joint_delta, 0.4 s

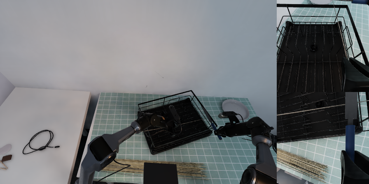R joints -26 87 -66 25 70 -47, 300 -362 179, 26 30 -92, 23 -94 -24, 15. L joints -43 113 -92 -38 32 51, 334 -138 173, 23 -72 -66, -95 -32 2, 3. Camera -50 53 925, 63 4 -77, 6 -100 0

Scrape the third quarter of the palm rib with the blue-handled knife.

R488302585488510703485 L446450668395346577497
